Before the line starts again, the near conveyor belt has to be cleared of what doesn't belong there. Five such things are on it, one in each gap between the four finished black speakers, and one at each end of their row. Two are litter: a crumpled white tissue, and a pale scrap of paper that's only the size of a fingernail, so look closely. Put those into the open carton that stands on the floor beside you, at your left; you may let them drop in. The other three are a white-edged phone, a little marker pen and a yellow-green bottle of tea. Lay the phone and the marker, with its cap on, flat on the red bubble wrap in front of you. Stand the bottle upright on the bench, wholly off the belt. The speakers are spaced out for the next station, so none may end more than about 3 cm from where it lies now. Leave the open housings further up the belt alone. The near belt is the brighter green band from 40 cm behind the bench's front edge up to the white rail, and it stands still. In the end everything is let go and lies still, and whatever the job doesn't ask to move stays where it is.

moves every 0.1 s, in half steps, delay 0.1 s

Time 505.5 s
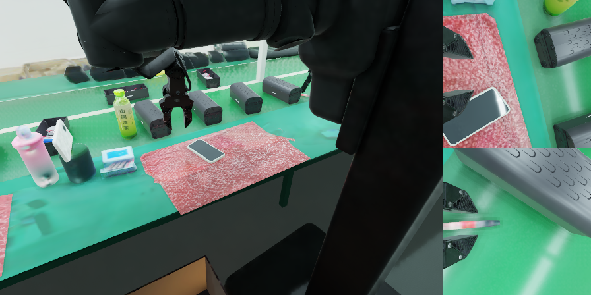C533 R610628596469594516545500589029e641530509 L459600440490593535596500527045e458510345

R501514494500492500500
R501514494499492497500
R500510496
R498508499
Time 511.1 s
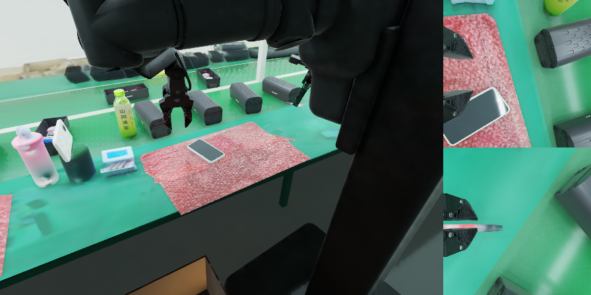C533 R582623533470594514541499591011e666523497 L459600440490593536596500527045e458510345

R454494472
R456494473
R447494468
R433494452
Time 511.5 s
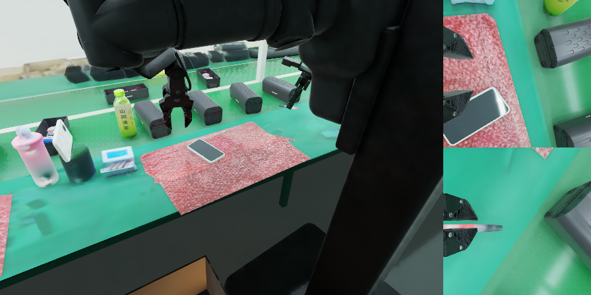C533 R573623526470594514541499591011e662528499 L459600440490593536596500527045e458510345

R454494472
R455496470e476534501
R448496463e467544501
R434498450
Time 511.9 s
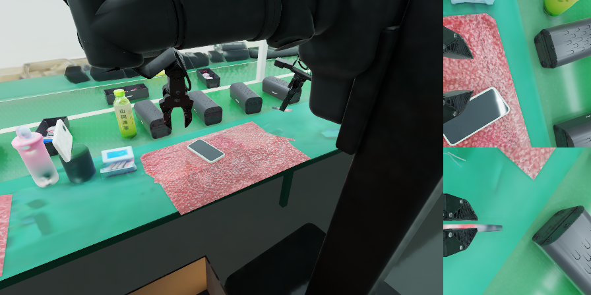C533 R564622519470594515541499591011e656534500 L459600440490593536596500527045e458510345

R458498469
R460498470
R451498465
R436498451
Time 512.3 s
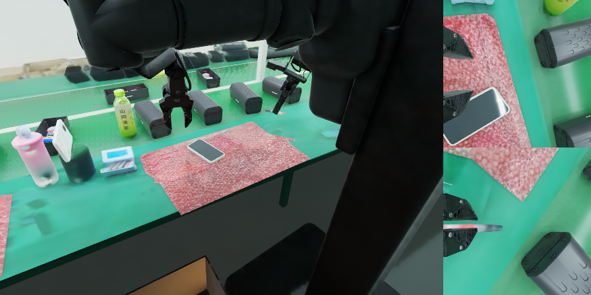C533 R555622511470594514541499591011e649541501 L459600440490593536596500527045e458510345

R457498471
R457498471
R450498467
R436498451
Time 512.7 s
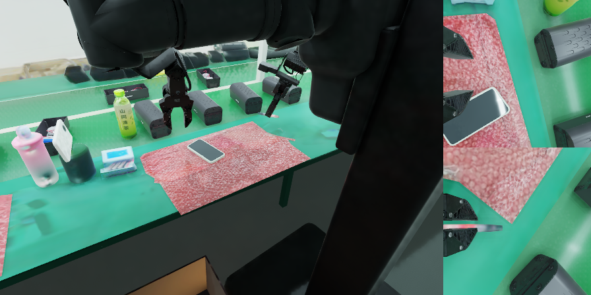C533 R545622504470594514541499591011e641546500 L459600440490593536596500527045e458510345

R457498471e461530490
R457498471e461530488
R449498464
R440498449
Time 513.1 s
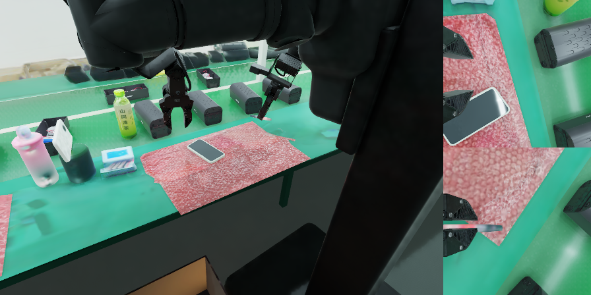C533 R536622497470594515541499591011e632552499 L459600440490593536596500527045e458510345

R461498469
R460508473
R457514474
R457514467
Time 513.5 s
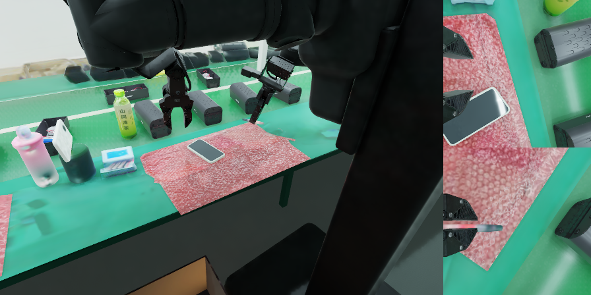C533 R527624490469594514540500592011e623556497 L459600440490593536596500527045e458510345

R465512476
R478508486
R487514494
R493518500
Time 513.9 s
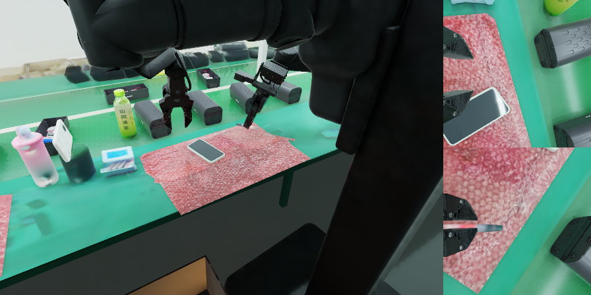C533 R523626487469594514540499592011e618559495 L459600440490593536596500527045e458510345

R496520495
R497516498
R497514498
R496512500
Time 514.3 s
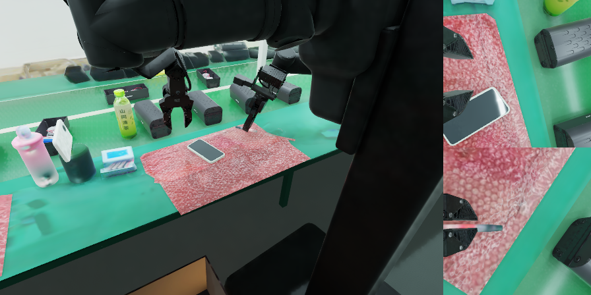C533 R522629486469594514540499592011e618559494 L459600440490593536596500527045e458510345

R497512498
R497512498
R497510498
R497504498500502500524
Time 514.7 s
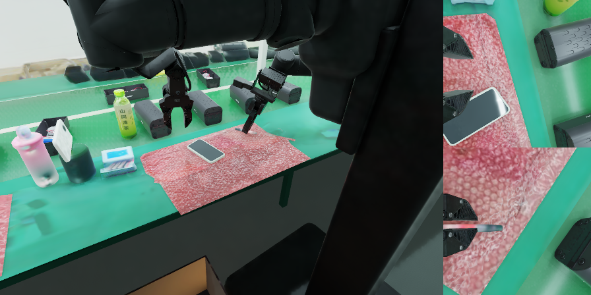C533 R522631486469594514540499592011e617560493 L459600440490593536596500527045e458510345

R498504499500502500524
R499504497500500500518
R500502500500500500507
hold
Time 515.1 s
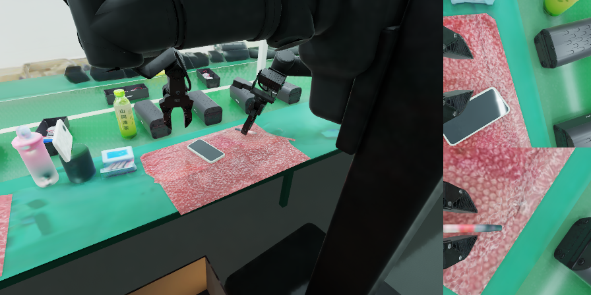C533 R522632486469594515541499591033e617560493 L459600440490593536596500527045e458509345

hold
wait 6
R505470503499506502500 L477498514509492505509
R510442506501512503500 L454498528515484509509
R505448510504510505500 L466502517509488505506
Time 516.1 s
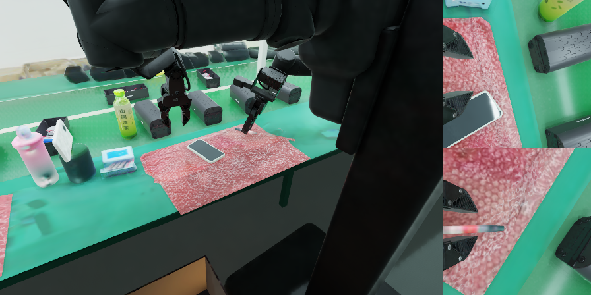C533 R523626486470594516545499589034e619560493 L454599444484590541594502533051e459509344

R523460516502508504500 L468504513509490505512
R545462526503512502500 L459500524514486508510
R554458538505516503500 L456504522512484507507
R534472521502508504500 L472504511507490504500
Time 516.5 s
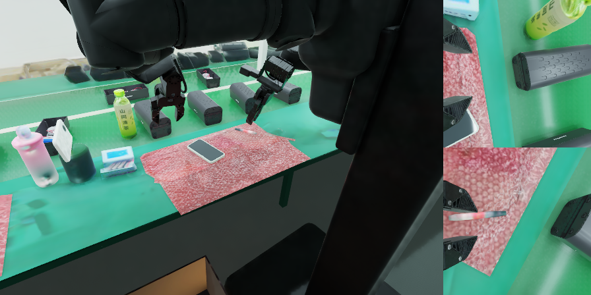C533 R530619490469593520552499585034e626558495 L446599449475585546591504542062e459510344

R538480526503508502500e544476516 L474504512507490504511
R551480531503512502500e559468515 L464502520511486509511
R565476540503512502500 L458502523513484510508
R543482526502508504500 L476506513507490504500
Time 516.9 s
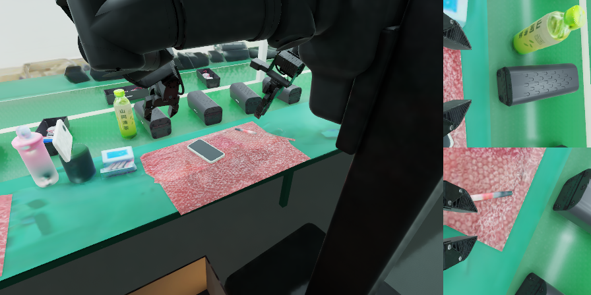C533 R540615495469592523558499581034e637553496 L438598453466579550586505551072e458511345

R543484526503508502500 L473506514507490504510
R554480531503510502500 L463502522512486507510
R563476539503512502500 L458504523514484508507
R544482524503508502500 L474506512507490504500
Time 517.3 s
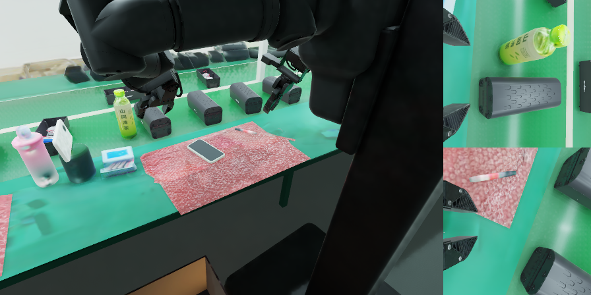C533 R548612500469591526563499578034e647549496 L432598457459574553582504558081e458513347

R544482524503508502500 L474506512506490506510
R554480531502512504500 L461502521511486509510
R565476540503514502500 L459504524512484507508
R545484526504508500500 L474506515507490504500
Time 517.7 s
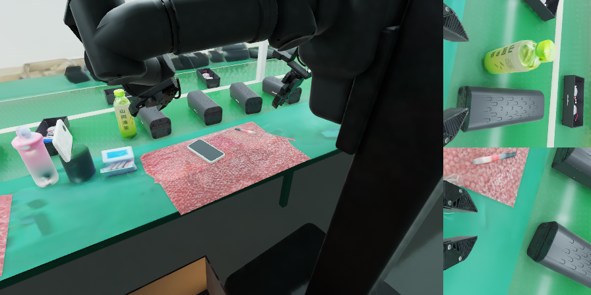C533 R560609507470590530570499572034e659539495 L423597462448567554574504567091e456517351

R545484526504508500500 L473504517509490505510
R554480531503510502500 L461504521512486507510
R565476540503512502500 L458506523512484507508
R545482526503508502500 L473506514506490506500e501530514
